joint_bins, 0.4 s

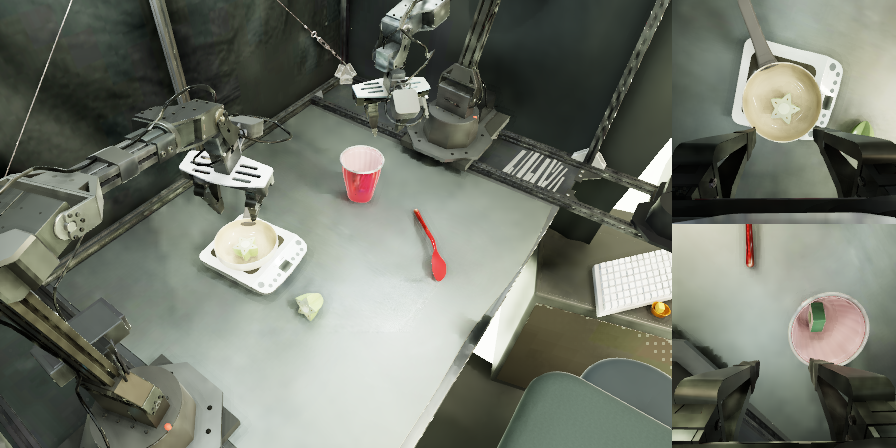R joints -8 -18 32 -1 76 -57, 44 -221 171, 0 2 -100, 63 77 1, 44. L joints 18 -7 21 2 66 0, 122 148 165, 6 -16 -99, -93 -36 0, 54. Camera -383 514 751, 42 -55 -72, -79 -61 0

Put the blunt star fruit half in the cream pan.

128 128 128 128 128 128 208 128 128 128 128 128 128 254
